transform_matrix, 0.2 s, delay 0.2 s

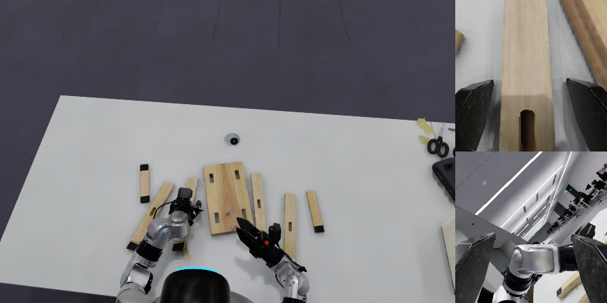R 241 -68 169, 49 75 45, 68 -1 -74, 59. L 359 94 17, 69 -6 -72, -8 -100 0, 56. Camera -30 -50 1043, 49 3 -87, 6 -100 0
right matrix: 0.549 0.676 0.491 0.241 -0.663 -0.005 0.748 -0.068 0.509 -0.737 0.446 0.169; gripper: 0.059
left matrix: 0.721 -0.080 0.688 0.359 -0.055 -0.997 -0.058 0.094 0.690 0.004 -0.723 0.017; gripper: 0.056

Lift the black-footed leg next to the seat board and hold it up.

right matrix: 0.549 0.676 0.491 0.241 -0.663 -0.006 0.748 -0.067 0.509 -0.737 0.445 0.169; gripper: 0.058
left matrix: 0.716 -0.079 0.694 0.366 -0.060 -0.997 -0.052 0.094 0.696 -0.004 -0.718 0.012; gripper: 0.017
